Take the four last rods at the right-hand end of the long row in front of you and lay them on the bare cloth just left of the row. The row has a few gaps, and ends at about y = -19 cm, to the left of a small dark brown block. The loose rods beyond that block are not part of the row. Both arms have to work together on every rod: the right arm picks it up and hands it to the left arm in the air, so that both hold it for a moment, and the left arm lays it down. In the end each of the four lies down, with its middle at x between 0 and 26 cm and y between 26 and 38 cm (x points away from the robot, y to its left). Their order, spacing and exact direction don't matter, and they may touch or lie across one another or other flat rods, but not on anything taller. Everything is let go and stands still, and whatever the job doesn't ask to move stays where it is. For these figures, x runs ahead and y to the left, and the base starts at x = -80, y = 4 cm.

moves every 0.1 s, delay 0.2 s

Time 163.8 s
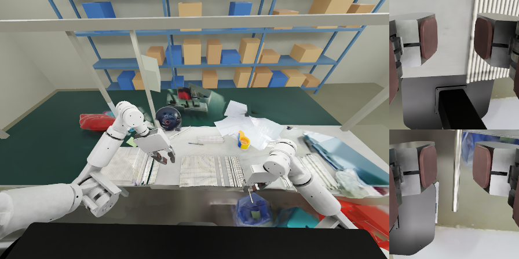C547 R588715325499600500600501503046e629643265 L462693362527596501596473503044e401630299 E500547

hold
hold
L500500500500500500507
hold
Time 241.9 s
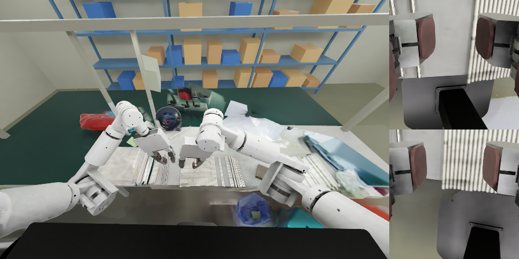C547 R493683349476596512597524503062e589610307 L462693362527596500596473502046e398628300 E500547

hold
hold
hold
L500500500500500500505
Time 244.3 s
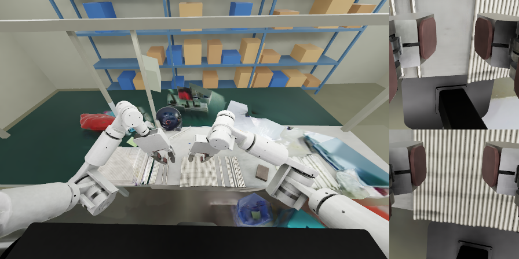C547 R506689362476595518597524503063e599615305 L462693362527596500596473502047e398628300 E500547

R648538545512502486500e571519462
R625526528509500487500e557511466 L500500500500500500505
R581514513505500491500e535505478
R534505503501501496500e514501491
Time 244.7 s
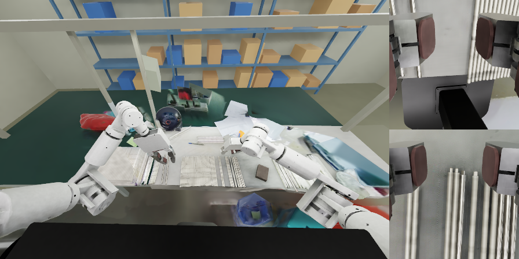C547 R570708390493592538600506503062e631626291 L462693362527596500596473502047e398628300 E500547

R506501500 L500499500500500500507
hold
hold
L500500500500500500507
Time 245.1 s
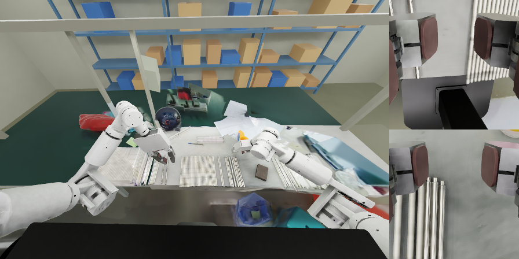C547 R585711391499592540600500503062e638627286 L462693362527596500596473502043e398628300 E500547

hold
hold
L500500500500500500507
hold
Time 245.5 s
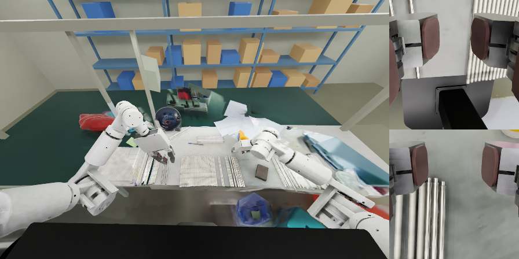C547 R585711391499592540600500503061e638627286 L462693362527596500596473502041e398628300 E500547

hold
L500499500500500500505
hold
hold
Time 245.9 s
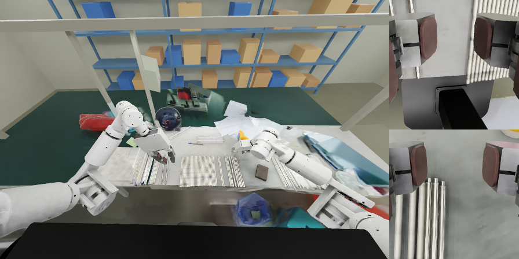C547 R585711391499592540600500503063e638627286 L462693362527596500596473502047e398628300 E500547

hold
L500500500500500500506
hold
hold
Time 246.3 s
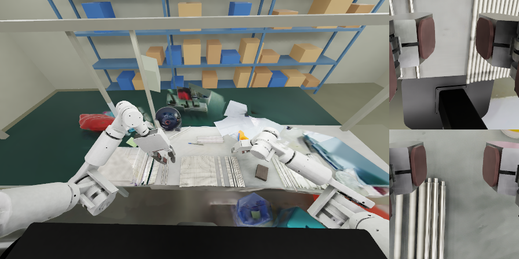C547 R585711391499592540600500503064e638627286 L462693362527596500596473502048e398628300 E500547

L500500500500500500507
hold
hold
L499500500500500500507
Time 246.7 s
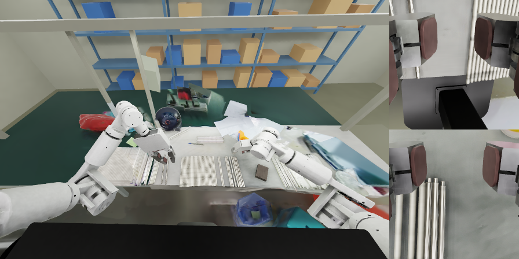C547 R585711391499592540600500503063e638627286 L462693362527596500596473502044e398628300 E500547

hold
hold
L500499500500500500506
hold
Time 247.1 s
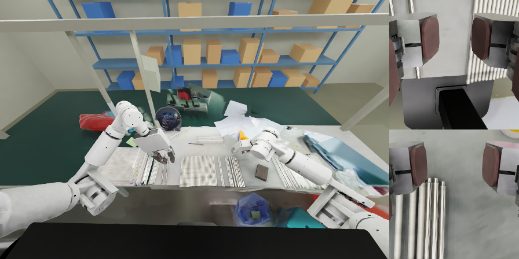C547 R585711391499592540600500503062e638627286 L462693362527596500596473502045e398628300 E500547

hold
L500500500500500500505
hold
R501503501500500500460
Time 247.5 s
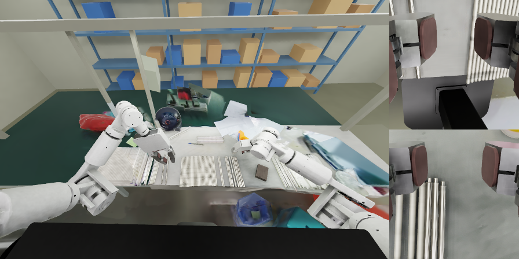C547 R585711391499592540600500503062e638627286 L462693362527596500596473502046e398628300 E500547

R501507502500499500460
R501507502500499500494 L500500500500500500506
R502506502500500500495
R502506502500500500507
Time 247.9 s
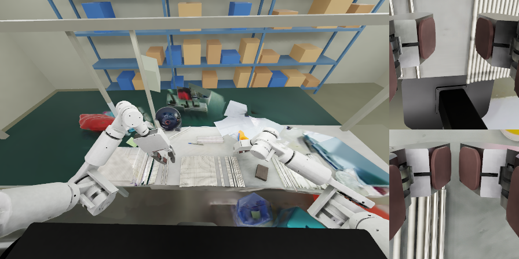C547 R584712392498591541600500504017e638628286 L462693362527596500596473502047e398628300 E500547

R501506502 L500500500500500500507
R501505501
R501504501
R501504501 L500499500500500500505
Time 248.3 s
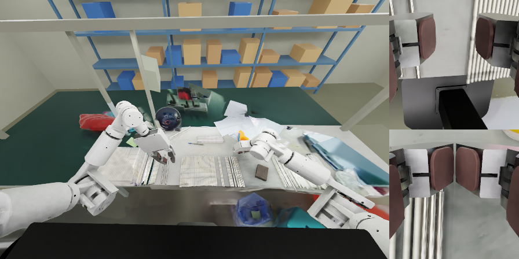C547 R585715393498591540600500504015e638628286 L462693362527596500596473502045e398628300 E500547

R501504501
R501503501
R501503501
R501503501 L500500500500500500505
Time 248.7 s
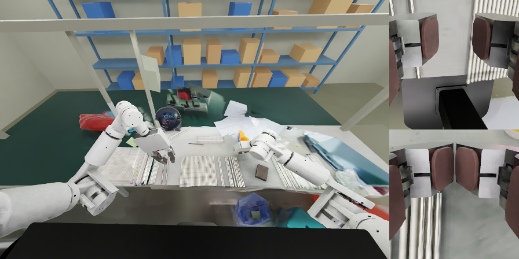C547 R585716394498592540600500504016e638628286 L462693362527596500596473502043e398628300 E500547

R500502500
R500502500
R500502500 L500500500500500500507
R500502500
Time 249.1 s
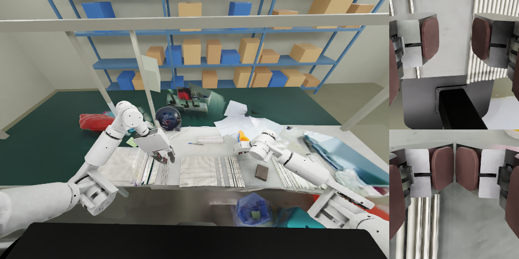C547 R586717394498591540600500504016e638628286 L462693362527596500596473502045e398628300 E500547

R500502500
R500502500 L500500500500500500505
R501502500
R501503500
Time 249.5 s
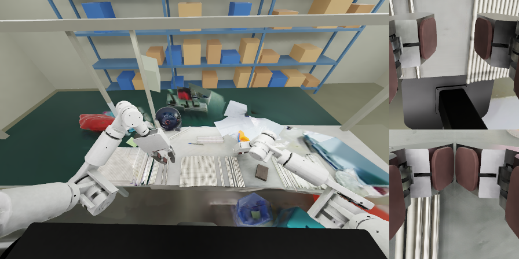C547 R586718394498591540600500504016e638628285 L462693362527596500596473502048e398628300 E500547

R500503500
R500502500 L500500500500500500505
R500502500
hold
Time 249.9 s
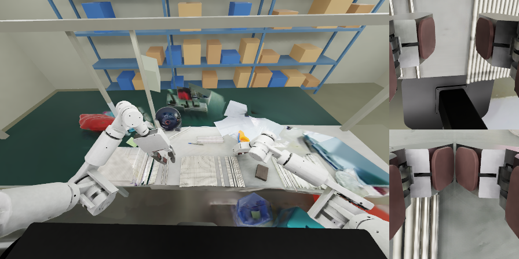C547 R586719394498592540600500504016e638628285 L462693362527596500596473502046e398628300 E500547

L500499500500500500506
hold
hold
L500500500500500500506
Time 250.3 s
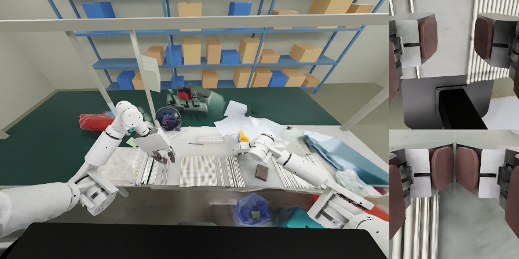C547 R586720394498592540600500503016e638629285 L462693362527596500596473502044e398628300 E500547

hold
hold
L500500500500500500507
hold
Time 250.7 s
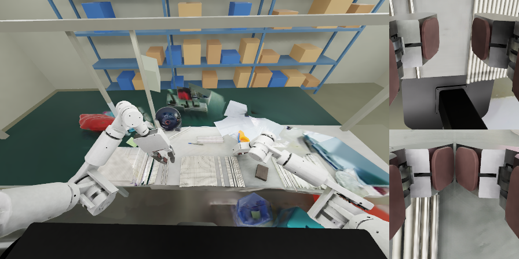C547 R586720394498592540600500504016e638629285 L462693362527596500596473502045e398628300 E500547

hold
L500500500500500500508
hold
hold
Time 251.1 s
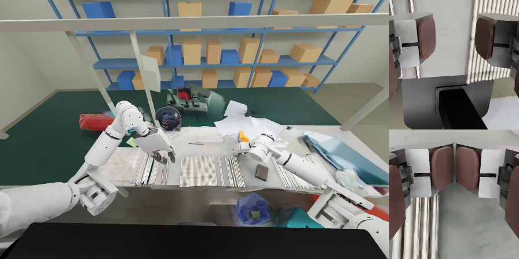C547 R586720394498592540600500504016e638629285 L462693362527596500596473502048e398628300 E500547

L500499500500500500506
hold
R500500499
R499499497 L500500500500500500505
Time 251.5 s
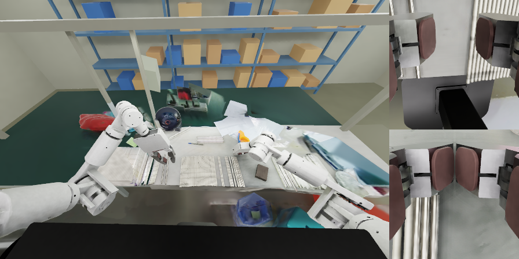C547 R586720394498592540600500504016e638629285 L462693362527596500596473502045e398628300 E500547

R500499493
R500500490
R502500489
R503500489 L500500500500500500505
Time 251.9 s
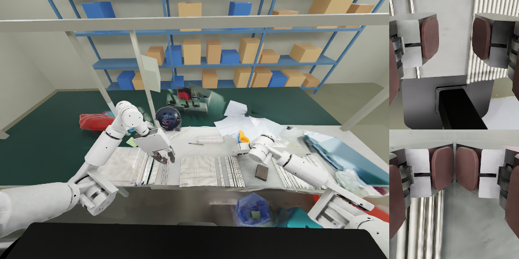C547 R585720392498591540600500504016e638629284 L462693362527596500596473502043e398628300 E500547

R503501487
R502501485
R501500489 L500500500500500500506
R501500489
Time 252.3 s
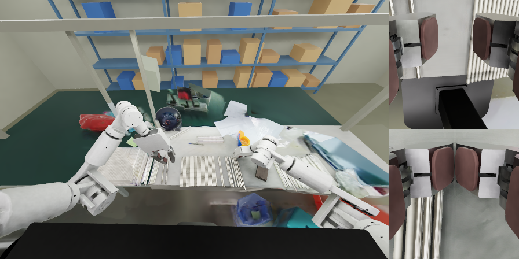C547 R585720387498591540600500505016e640631281 L462693362527596500596473502046e398628300 E500547

R501500487
R500500489 L500500500500500500507
R501500489
R501500487
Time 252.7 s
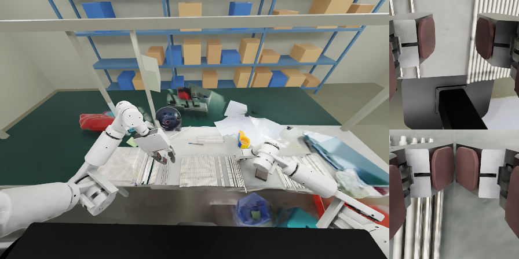C547 R586720382498592540600500505016e642632277 L462693362527596500596473502047e398628300 E500547

R501500489 L500499500500500500506
R501500489
R500500487
R501500489 L500500500500500500507
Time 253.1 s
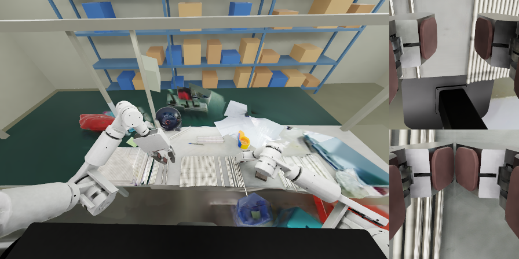C547 R586720378498592540600500505016e644633274 L462693362527596500596473502044e398628300 E500547

R501500489
R501500487
R500501488e502505487 L500500500500500500505
R500501491e500505488
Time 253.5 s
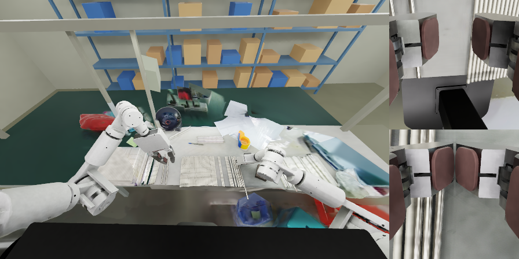C547 R586720373498591540600500504016e645634271 L462693362527596500596473502045e398628300 E500547

R501500492
R500489497
R500478502
R499472504501500501532
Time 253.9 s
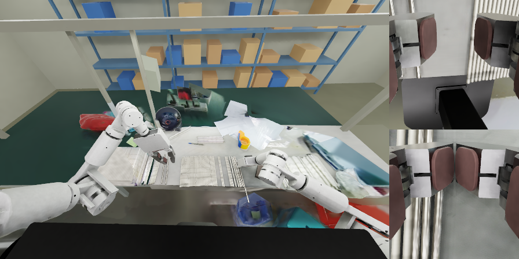C547 R587720369498592540600500504016e645635268 L462693362527596500596473502048e398628300 E500547

R499471502501500501532e497500504
R500483501501500500510e496501502 L500500500500500500505
R499495501
hold
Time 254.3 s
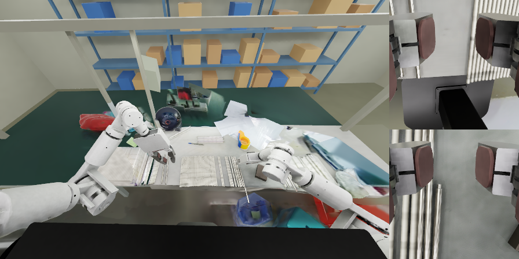C547 R587710370498591540600500504046e645634270 L462693362527596500596473502046e398628300 E500547

L500499500500500500505
hold
hold
L500500500500500500505
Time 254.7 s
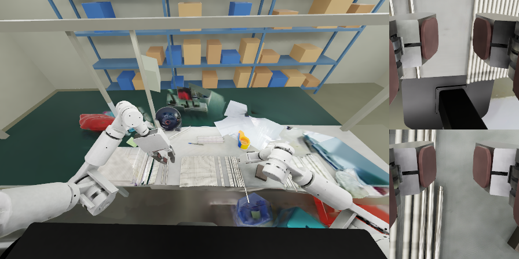C547 R587709370498591541600500504046e645634270 L462693362527596500596473502044e398628300 E500547

hold
hold
L500500500500500500507
hold
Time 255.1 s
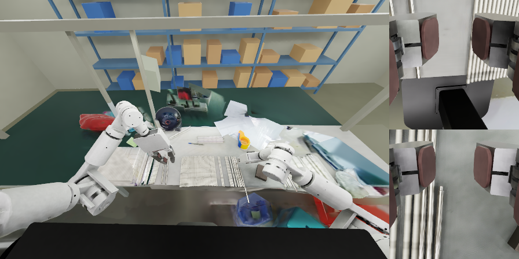C547 R587709370498591541600500504047e645634270 L462693362527596500596473502045e398628300 E500547

hold
L500500500500500500507
hold
hold
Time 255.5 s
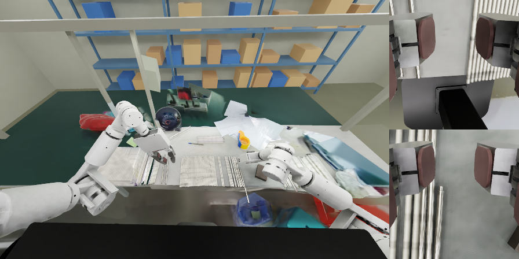C547 R587709370498591541600500504047e645634270 L462693362527596500596473502049e398628300 E500547

L500500499500500500508
hold
hold
L500500500500500500506
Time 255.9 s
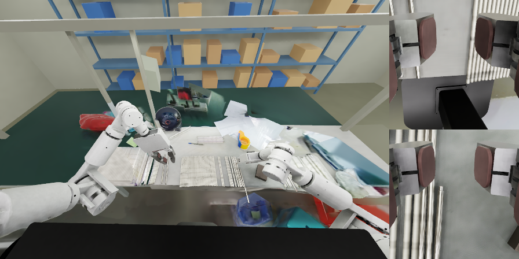C547 R587709370498591541600500504047e645634270 L462693362527596501596473502045e398628300 E500547

hold
hold
L500499500500500500506
hold
